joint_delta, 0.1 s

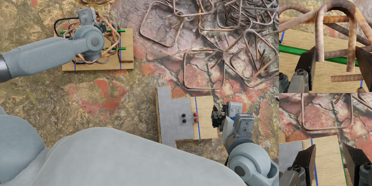R joints -67 14 -20 136 77 -16 45, 309 -209 266, 55 15 -82, 26 -96 0, 34. L joints 30 -36 38 -95 -106 0 -59, 502 339 163, 51 25 -83, 49 -87 4, 46. Camera 108 20 1174, 18 6 -98, 31 -95 0

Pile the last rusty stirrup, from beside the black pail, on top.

R500500500500500500500501 L501502500499499501501518
